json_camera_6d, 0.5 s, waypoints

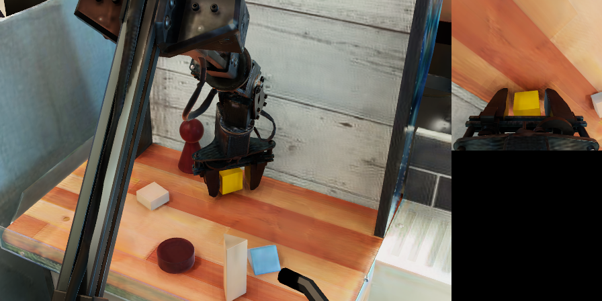R 7 37 816, -6 70 71, -96 17 -24, 43. Camera 513, 0 -82 -57
{"arm": {"position": [0.007, 0.037, 0.816], "rotation": [0.289, 0.694, -0.660, -0.955, 0.167, -0.243], "gripper": 0.043}}

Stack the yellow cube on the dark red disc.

{"arm": {"position": [0.011, 0.030, 0.809], "rotation": [0.280, 0.689, -0.669, -0.958, 0.159, -0.237], "gripper": 0.000}}
